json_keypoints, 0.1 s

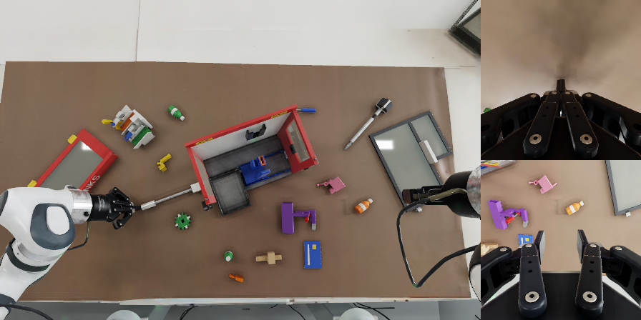R 457 -360 340, 0 0 -100, 6 -100 0, 40. L 420 336 21, -5 -54 -84, 92 31 -24, 0. Camera 451 20 890, 14 -2 -99, 0 -100 2
{"right": {"points": [456.7, -360.1, 460.0, 455.0, -330.1, 340.0, 458.3, -390.0, 339.9]}, "left": {"points": [425.8, 399.9, 122.5, 429.6, 338.7, 18.9, 411.1, 332.5, 23.7]}}

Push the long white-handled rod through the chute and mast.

{"right": {"points": [456.9, -360.1, 460.0, 455.2, -330.1, 340.0, 458.5, -389.8, 340.0]}, "left": {"points": [430.4, 387.0, 122.8, 433.6, 326.5, 18.8, 415.5, 320.0, 24.0]}}
